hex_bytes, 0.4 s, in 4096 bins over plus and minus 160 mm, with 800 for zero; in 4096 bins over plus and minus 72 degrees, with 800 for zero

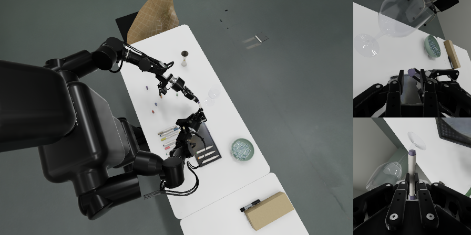R 141 911 299, 42 34 84, -76 63 12, 11. L 110 873 353, 76 46 -46, 4 -74 -68, 30. Camera 1012, 0 96 27, 100 0 0

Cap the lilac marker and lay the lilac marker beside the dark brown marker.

9158D955F7C187D8BCF4D69957F52DA3776C90EA70
